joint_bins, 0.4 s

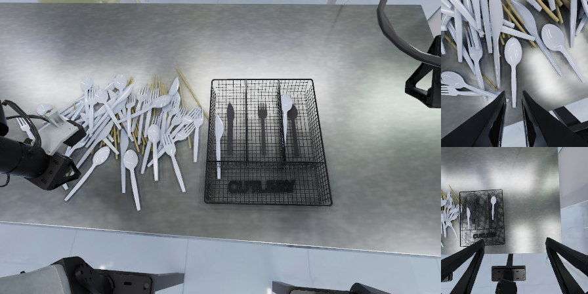R joints -13 76 98 -84 -7 -12, 271 -274 319, 49 1 -87, 1 -100 -1, 98. L joints 33 83 48 -49 10 56, 226 341 59, 19 -9 -98, -40 -92 1, 28. Camera 62 -25 560, 43 8 -90, 8 -100 -5

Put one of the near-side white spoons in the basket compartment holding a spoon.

128 128 128 128 128 128 255 128 132 122 137 128 128 75
